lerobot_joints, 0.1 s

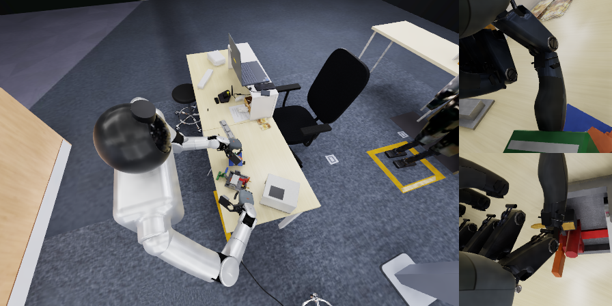R joints -42 -34 67 -82 30 26 -29, 322 -159 71, -31 13 -94, 40 92 0, 38, tips 22 90 51, 6 152 133, -22 87 78, -43 102 82, -63 120 75. L joints -20 -9 -16 -79 -69 -36 25, 441 137 81, 1 -7 -100, -100 -9 -1, 19, tips 20 -60 63, 14 -129 133, -18 -101 59, -38 -117 63, -56 -130 67. Camera 177 -462 1081, 19 52 -83, 94 -34 0
{"right_j1.pos": -42.2, "right_j2.pos": -33.9, "right_j3.pos": 67.4, "right_j4.pos": -82.3, "right_j5.pos": 30.2, "right_j6.pos": 25.8, "right_j7.pos": -28.8, "right_grip.pos": 37, "right_thumb_x.pos": 21.8, "right_thumb_y.pos": 89.6, "right_thumb_z.pos": 50.5, "right_index_x.pos": 6.5, "right_index_y.pos": 151.9, "right_index_z.pos": 132.5, "right_middle_x.pos": -22.4, "right_middle_y.pos": 86.5, "right_middle_z.pos": 78.2, "right_ring_x.pos": -43.2, "right_ring_y.pos": 102.2, "right_ring_z.pos": 81.5, "right_little_x.pos": -62.8, "right_little_y.pos": 119.5, "right_little_z.pos": 75.4, "left_j1.pos": -20.3, "left_j2.pos": -9.1, "left_j3.pos": -16.2, "left_j4.pos": -78.6, "left_j5.pos": -68.9, "left_j6.pos": -35.6, "left_j7.pos": 25.4, "left_grip.pos": 18, "left_thumb_x.pos": 20.3, "left_thumb_y.pos": -59.7, "left_thumb_z.pos": 63.0, "left_index_x.pos": 13.8, "left_index_y.pos": -128.8, "left_index_z.pos": 133.1, "left_middle_x.pos": -18.1, "left_middle_y.pos": -101.5, "left_middle_z.pos": 58.8, "left_ring_x.pos": -37.5, "left_ring_y.pos": -117.3, "left_ring_z.pos": 63.5, "left_little_x.pos": -55.6, "left_little_y.pos": -129.6, "left_little_z.pos": 67.2}

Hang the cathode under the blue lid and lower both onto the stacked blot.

{"right_j1.pos": -42.2, "right_j2.pos": -33.9, "right_j3.pos": 67.4, "right_j4.pos": -82.3, "right_j5.pos": 30.2, "right_j6.pos": 25.8, "right_j7.pos": -28.8, "right_grip.pos": 39, "right_thumb_x.pos": 21.8, "right_thumb_y.pos": 90.0, "right_thumb_z.pos": 50.3, "right_index_x.pos": 6.5, "right_index_y.pos": 151.6, "right_index_z.pos": 132.5, "right_middle_x.pos": -22.4, "right_middle_y.pos": 86.5, "right_middle_z.pos": 78.1, "right_ring_x.pos": -43.2, "right_ring_y.pos": 102.2, "right_ring_z.pos": 81.5, "right_little_x.pos": -62.8, "right_little_y.pos": 119.5, "right_little_z.pos": 75.3, "left_j1.pos": -20.9, "left_j2.pos": -8.5, "left_j3.pos": -17.4, "left_j4.pos": -77.3, "left_j5.pos": -67.8, "left_j6.pos": -34.1, "left_j7.pos": 25.4, "left_grip.pos": 0, "left_thumb_x.pos": 20.3, "left_thumb_y.pos": -59.7, "left_thumb_z.pos": 63.0, "left_index_x.pos": 13.8, "left_index_y.pos": -128.8, "left_index_z.pos": 133.2, "left_middle_x.pos": -18.1, "left_middle_y.pos": -101.5, "left_middle_z.pos": 58.8, "left_ring_x.pos": -37.5, "left_ring_y.pos": -117.3, "left_ring_z.pos": 63.5, "left_little_x.pos": -55.6, "left_little_y.pos": -129.6, "left_little_z.pos": 67.2}
